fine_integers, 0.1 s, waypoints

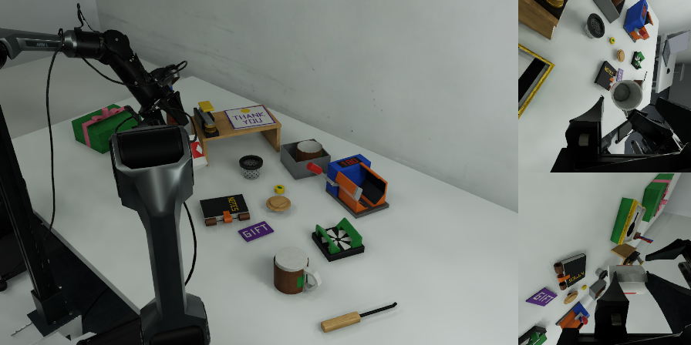R 272 55 165, 62 52 -58, 15 65 75, 48. L 322 110 198, 19 -64 -74, -2 -76 65, 86. Camera -274 -748 738, 60 59 -54, 70 -71 -1
27214,5467,16451,5469,23267,9846,4771,32165,10989,19829,24237,631,2472,8632

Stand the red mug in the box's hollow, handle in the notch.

27210,5463,16459,5653,23243,9945,455,31598,10976,19630,24204,455,2127,8702
